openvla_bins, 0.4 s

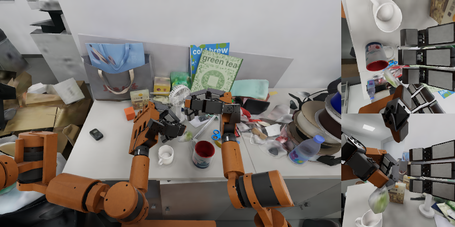R 58 -34 558, -100 -3 4, -4 -13 -99, 36, tips -133 -56 129, -136 -96 128, -111 -123 126, -91 -149 113. L 40 55 599, 86 40 32, -32 -7 95, 7, tips -135 68 120, -110 81 111, -81 101 110, -58 126 100. Base. Head 0 46. Camera 656, 1 -69 -72

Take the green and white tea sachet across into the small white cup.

128 128 128 128 128 128 78 128 128 128 128 128 128 128 128 128 128 128 128 124 154 146 148 78 212 14 128 128 128 128 128 128 128 128 128 128 128 128 128 128 128 128 128
